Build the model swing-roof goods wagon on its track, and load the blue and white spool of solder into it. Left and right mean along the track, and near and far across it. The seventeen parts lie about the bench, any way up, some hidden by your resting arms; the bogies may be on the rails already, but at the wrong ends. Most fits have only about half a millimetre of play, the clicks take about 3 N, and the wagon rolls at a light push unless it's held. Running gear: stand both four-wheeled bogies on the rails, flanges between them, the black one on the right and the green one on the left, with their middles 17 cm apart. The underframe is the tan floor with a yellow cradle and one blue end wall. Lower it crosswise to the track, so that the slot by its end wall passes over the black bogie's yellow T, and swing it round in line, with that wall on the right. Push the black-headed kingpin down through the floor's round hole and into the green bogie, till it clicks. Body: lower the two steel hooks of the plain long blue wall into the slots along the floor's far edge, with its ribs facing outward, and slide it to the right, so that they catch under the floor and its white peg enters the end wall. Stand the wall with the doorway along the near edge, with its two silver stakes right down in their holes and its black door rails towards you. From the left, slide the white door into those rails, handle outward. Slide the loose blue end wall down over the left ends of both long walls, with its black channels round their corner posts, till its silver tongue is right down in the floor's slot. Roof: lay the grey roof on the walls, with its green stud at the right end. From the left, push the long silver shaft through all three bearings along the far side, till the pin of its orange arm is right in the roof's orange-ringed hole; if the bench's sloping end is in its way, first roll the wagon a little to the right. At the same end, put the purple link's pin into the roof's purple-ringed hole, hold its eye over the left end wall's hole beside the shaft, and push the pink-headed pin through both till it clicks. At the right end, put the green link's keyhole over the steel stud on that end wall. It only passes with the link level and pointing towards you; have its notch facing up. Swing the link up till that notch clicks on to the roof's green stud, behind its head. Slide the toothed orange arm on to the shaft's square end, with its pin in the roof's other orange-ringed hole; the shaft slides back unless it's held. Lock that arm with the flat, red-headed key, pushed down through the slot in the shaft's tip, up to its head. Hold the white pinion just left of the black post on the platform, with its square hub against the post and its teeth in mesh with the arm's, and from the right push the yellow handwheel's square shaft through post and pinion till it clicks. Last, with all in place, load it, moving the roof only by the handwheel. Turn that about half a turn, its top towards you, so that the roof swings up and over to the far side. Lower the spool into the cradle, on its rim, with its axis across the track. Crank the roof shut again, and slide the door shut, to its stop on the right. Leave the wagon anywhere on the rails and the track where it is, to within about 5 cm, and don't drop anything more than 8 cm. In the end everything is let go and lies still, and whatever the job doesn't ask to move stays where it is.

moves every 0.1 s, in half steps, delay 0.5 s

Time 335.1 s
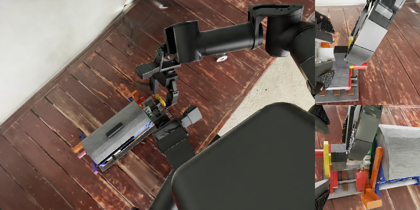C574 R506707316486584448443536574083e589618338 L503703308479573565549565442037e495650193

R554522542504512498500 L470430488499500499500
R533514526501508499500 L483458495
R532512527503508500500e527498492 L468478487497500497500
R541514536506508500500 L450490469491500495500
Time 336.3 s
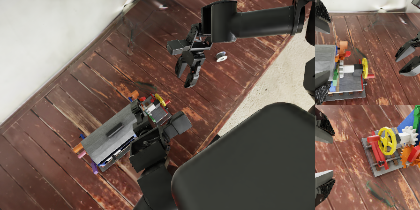C574 R530711339476587458458530586054e610607339 L492680297491577563554557438070e476644184

R559514545508508497500 L429496461493498493500
R541510530506506497500 L454496476494498495500
R539510529506504497500 L451498476496496496500
R544508535507504498500 L448500468493500493500
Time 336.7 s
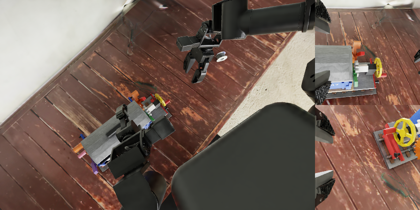C574 R539714346475590463463526589054e615604338 L481679291494581559556551435070e470639177

R558512543510506495500 L429500461491498495500
R538508527506504497500 L450500475494498497500
R535508522506502497500 L452502472494498495500
R540508527507502498500 L448504465491498492500
